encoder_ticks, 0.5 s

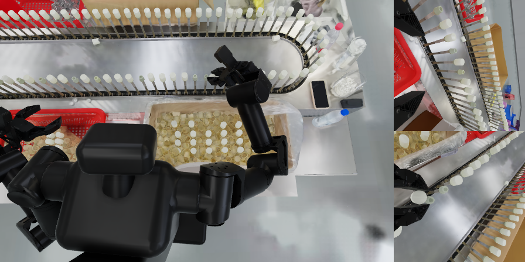R joints -24 -40 15 -118 9 65 73, 487 -203 395, 31 52 -80, 86 -51 0, 27. L joints 33 7 61 -139 2 41 -76, 259 443 412, 75 -30 -59, -38 -93 0, 103. Camera 30 -177 1322, 22 2 -98, 10 -100 0
1777,1595,2222,710,2146,2786,2882,27,2421,2125,2737,463,2071,2519,1179,103

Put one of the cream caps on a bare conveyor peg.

1728,1626,2268,748,2159,2794,2871,16,2421,2125,2737,463,2071,2519,1179,103
